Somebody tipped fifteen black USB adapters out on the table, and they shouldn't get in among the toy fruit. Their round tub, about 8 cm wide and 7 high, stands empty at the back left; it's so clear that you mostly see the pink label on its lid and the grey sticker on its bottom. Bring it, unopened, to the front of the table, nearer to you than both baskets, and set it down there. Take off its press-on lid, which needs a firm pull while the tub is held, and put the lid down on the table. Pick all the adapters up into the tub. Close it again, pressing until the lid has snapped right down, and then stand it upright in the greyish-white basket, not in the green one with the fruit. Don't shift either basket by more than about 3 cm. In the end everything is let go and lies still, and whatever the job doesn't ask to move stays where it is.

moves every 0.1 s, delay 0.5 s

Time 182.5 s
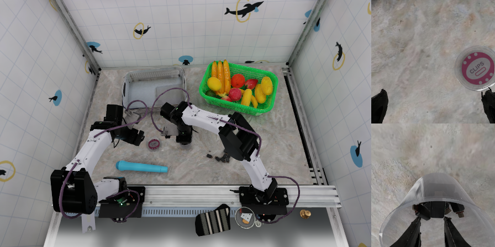C561 R489738356501600499508500600022 L429724360516591538591501458092

R562475457501517507500
R561498457502518509506
R547514467506519512506
R525528484507519514500
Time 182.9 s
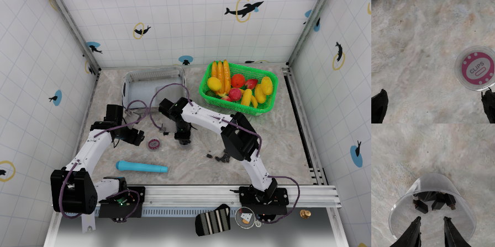C561 R489731356498600501509500600022 L429724360516591538591501458092

R508534496509519515500
R492526508509514514500
R484517512509509512500
R481502515508505511500
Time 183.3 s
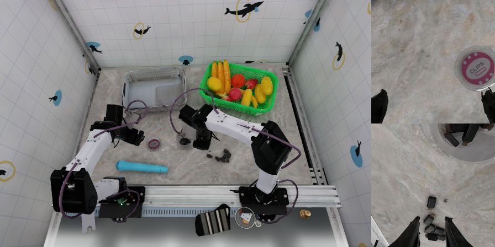C561 R511727341498600498525503597026 L429724360516591538591501458092

R484496512507503509500
R490496508505502506500
R494496504503501504500
R495496503503501503500
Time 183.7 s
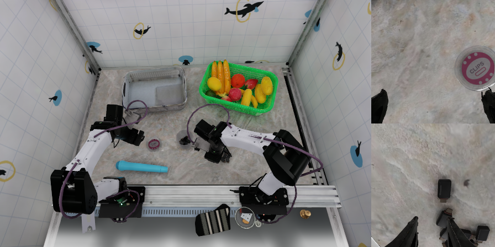C561 R520740335494600500540503592027 L429724360516591538591501458092

R496496503502501503500
R497496502502500502500
R498496501
R498496501
